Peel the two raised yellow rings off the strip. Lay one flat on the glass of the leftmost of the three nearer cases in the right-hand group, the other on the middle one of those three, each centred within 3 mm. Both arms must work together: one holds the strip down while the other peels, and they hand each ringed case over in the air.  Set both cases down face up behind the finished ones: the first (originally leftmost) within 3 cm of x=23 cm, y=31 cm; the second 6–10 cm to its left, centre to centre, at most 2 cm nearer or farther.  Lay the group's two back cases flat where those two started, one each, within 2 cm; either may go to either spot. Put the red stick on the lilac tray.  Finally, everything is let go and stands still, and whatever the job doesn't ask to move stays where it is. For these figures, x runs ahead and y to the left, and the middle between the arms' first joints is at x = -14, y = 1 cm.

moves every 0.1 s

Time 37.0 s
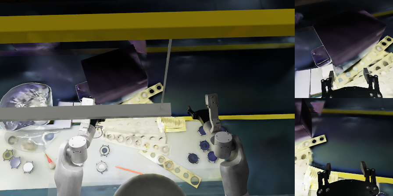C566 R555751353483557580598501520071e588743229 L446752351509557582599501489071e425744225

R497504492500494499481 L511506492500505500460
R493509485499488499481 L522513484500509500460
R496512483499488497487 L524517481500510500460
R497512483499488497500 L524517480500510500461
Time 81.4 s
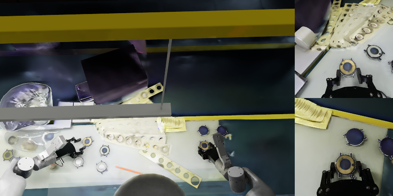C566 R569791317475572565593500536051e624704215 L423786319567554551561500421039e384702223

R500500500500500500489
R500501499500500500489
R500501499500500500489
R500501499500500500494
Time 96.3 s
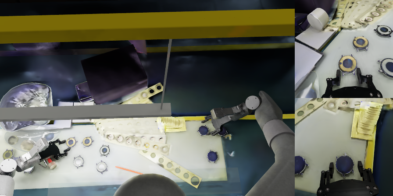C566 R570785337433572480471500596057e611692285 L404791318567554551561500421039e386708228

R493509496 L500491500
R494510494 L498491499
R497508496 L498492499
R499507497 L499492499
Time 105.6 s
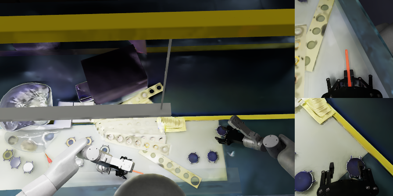C566 R587785332444572541559500581056e632679250 L482793289562577484474501404006e392717244

R508499507500506500500 Le498496504
R508499508500506500500 Le498496504
R507499507500505500500 L498501499
R507499506500505500500 L498501499
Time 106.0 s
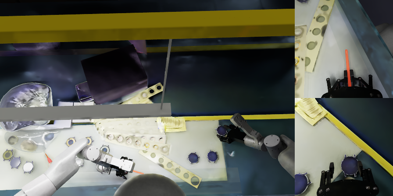C566 R590785334447572545565500576056e632679250 L483793289562577484474501404006e392716244

R507499506501505500500
R506499506501504500500
R504499504500503500500
R503499503
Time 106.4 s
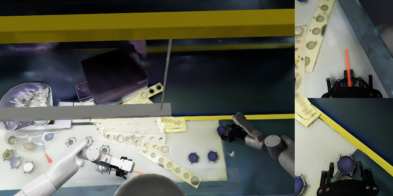C566 R592785335449572547569500573056e632679249 L482793289562577484474501404006e392716244

R502499502
R501499502
R501498502
R500498501
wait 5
R496506503 L499486500
R493511506 L499471500
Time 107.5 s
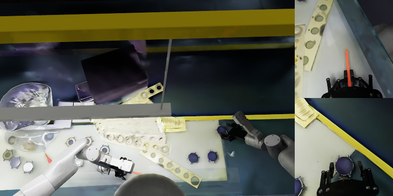C566 R592786337450572549569500572056e632679250 L482790288561577483474499403006e391714244

R493513502 L494469510501496499500
R497512499 L485477517501491499500
R499511498 L477489521501487500500
R499509498 L473496522500485500500
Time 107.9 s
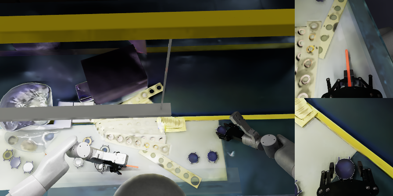C566 R590790338450572548569500572056e631680254 L475783295563577492488499401006e387708241

R499507498 L478499517500488500500
R500504499 L477499518500488501500
R500503499 L475498521500486500500
R499502499 L477498519500487500500
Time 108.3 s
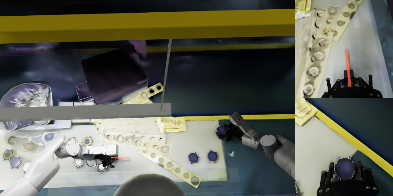C566 R590791338450572548569500572056e631681255 L465783302563578503507498400006e384704238

R499502498500500500494 L477499518500487500500
R499501499500500500494 L474498521500486500500
R499501498500500500489 L477499518500488501500
R499501499500500500489 L477499519501487501500
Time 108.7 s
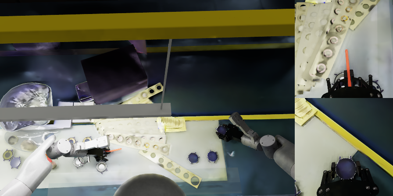C566 R590791338450572548569499572049e631681255 L455783310560578515526498403006e383701236

R500501499500500500489 L475498521500485500500
R500501499500500500494 L477498518500488500500
R500501499500500500494 L477498519501488500500
R500501499500500500494 L474498522500485500500
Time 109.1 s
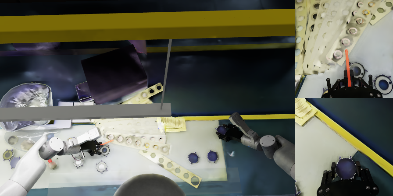C566 R590791338450572549569499572048e631681255 L445784318556579526544498410006e382699234

R500500499500500500504 L477498518500488500500
L478498519501488500500
L474498522500485500500
L477498518500488501500
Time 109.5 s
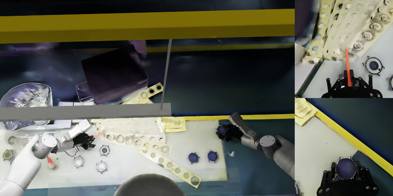C566 R590791338450572549569499572048e631681255 L435784326549580535561498420006e382698234

L478498519501488501500
L475498522501485500500
L479498519501488499500
L480498519500488499500
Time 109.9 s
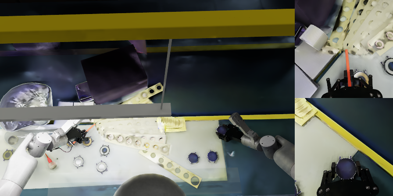C566 R590791337450572549569499572048e631681255 L425784333541581543574498433006e382699234

L476498523500485500500
L480496521501488500500
L481495521501488500500
L476496524501485500500
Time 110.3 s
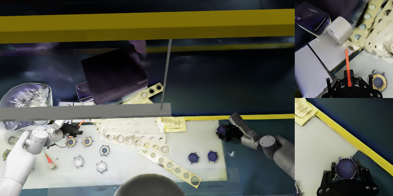C566 R590791337450572549569499572048e631681255 L414785340530582549586499449006e383702235

L480495522502488499500
L480496522502488499500
L476496525501485500500
L481496522501488500500
